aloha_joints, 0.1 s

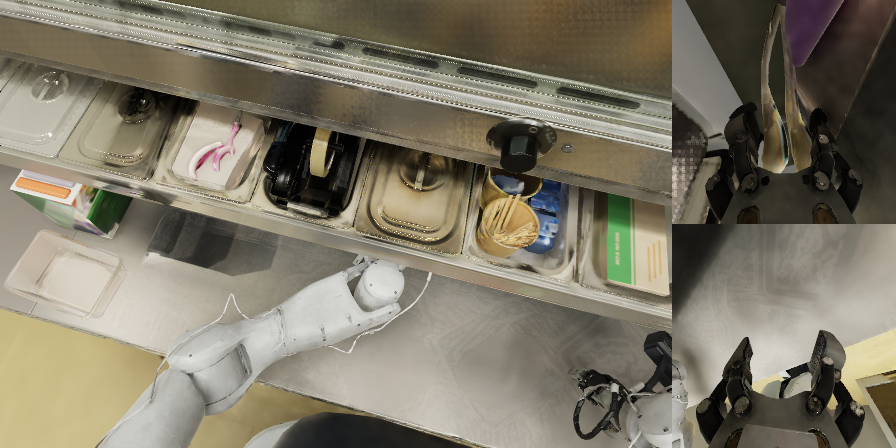R joints -86 48 74 -130 85 31 11, 338 -368 97, 32 -2 -95, -57 -80 -17, 83. L joints 36 -89 -26 -59 135 -5 -50, 657 11 50, 98 -1 -19, -19 10 -98, 67. Camera 182 27 864, 41 11 -91, 26 -97 0
[0.627, -1.558, -0.460, -1.036, 2.347, -0.086, -0.864, 0.56, -1.501, 0.840, 1.300, -2.260, 1.490, 0.540, 0.197, 0.69]

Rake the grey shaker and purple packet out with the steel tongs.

[0.659, -1.573, -0.435, -1.099, 2.358, -0.111, -0.908, 0.24, -1.501, 0.840, 1.300, -2.260, 1.490, 0.540, 0.197, 0.70]
